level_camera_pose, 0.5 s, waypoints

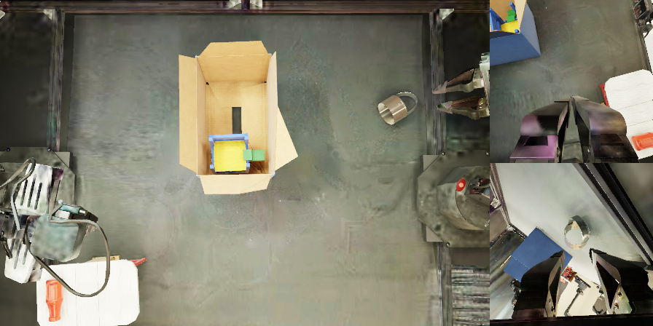R 389 763 211, -75 66 6, 46 59 -66, 33. L -245 589 -31, 47 88 -8, -18 1 -98, 0. Camera 848, -1 99 10, 100 1 0
R597691303425566506546559434033 L439647242547588492482501402000

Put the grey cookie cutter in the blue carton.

R597694302423564507542558430034
